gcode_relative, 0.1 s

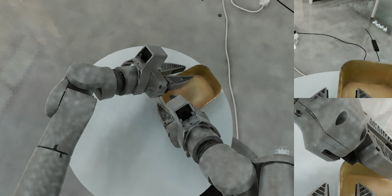R 560 139 45, 66 29 -70, 52 -84 14, 34. L 654 84 44, 36 -74 -56, -84 -53 15, 34. Camera 328 185 705, 35 2 -94, 2 -100 -1

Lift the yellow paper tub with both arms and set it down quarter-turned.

T1 G91 G1 X-5.6 Y-3.4 Z17.5 A0.0 B0.0 C0.0 S34.6
T2 G91 G1 X-4.0 Y7.2 Z17.5 A0.0 B0.0 C0.0 S34.7
